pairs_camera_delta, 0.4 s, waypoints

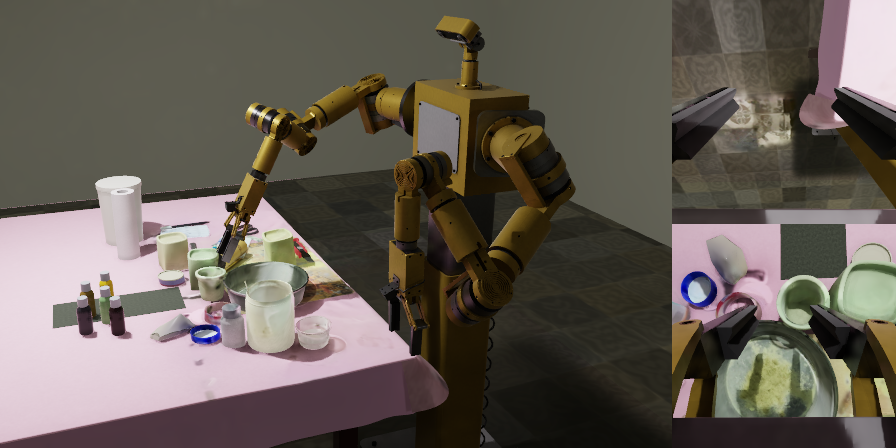R -300 82 1902, -41 91 10, -34 -25 91, 54. L 144 254 1504, 1 93 36, -33 -34 88, 91. Camera 861, 0 -94 -34

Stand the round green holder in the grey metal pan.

R: position x=-29 y=+59 z=+3 rotation rx=-0.1 ry=-0.1 rz=+0.3 grip=-19 | L: position x=-1 y=+0 z=+3
